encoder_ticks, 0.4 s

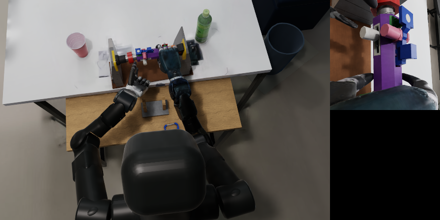R joints -44 4 4 14 -81 10 15, 613 -32 196, 60 51 -62, 71 3 71, 41, tips -20 93 157, -25 154 172, -25 101 110, -42 106 103, -57 111 98. L joints -52 21 -41 -1 -122 -17 71, 579 65 173, 97 -20 16, 16 -2 -99, 68, tips 7 82 167, 2 159 184, 26 102 112, 42 102 104, 58 110 101. Camera 7 -12 1219, 32 -2 -95, -11 -99 -1
1546,2093,2095,2211,1130,2166,2217,41,-20,93,157,-25,154,172,-25,101,110,-42,106,103,-57,111,98,1458,2283,1581,2031,662,1854,2854,68,7,82,167,2,159,184,26,102,112,42,102,104,58,110,101

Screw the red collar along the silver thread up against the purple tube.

1546,2095,2096,2212,1131,2165,2217,0,-19,92,158,-25,154,172,-25,101,110,-42,106,103,-57,111,98,1186,2383,1387,2219,232,1840,2865,75,7,83,167,2,159,184,26,102,112,42,102,104,58,110,101
